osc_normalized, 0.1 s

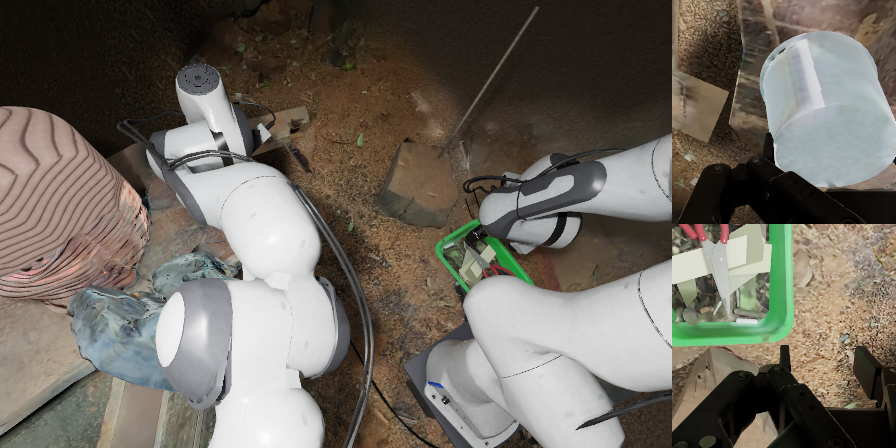R 236 -531 315, 6 13 -99, 1 99 13, 50. L 745 -26 453, 31 7 -95, -34 94 -5, 84. Camera 116 -2 1186, 37 -23 -90, -52 -85 0

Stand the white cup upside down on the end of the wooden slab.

[-0.058, -0.041, -0.054, -0.032, -0.013, 0.015, -0.15, 0.003, 0.002, -0.040, 0.004, 0.000, 0.002, -0.02]
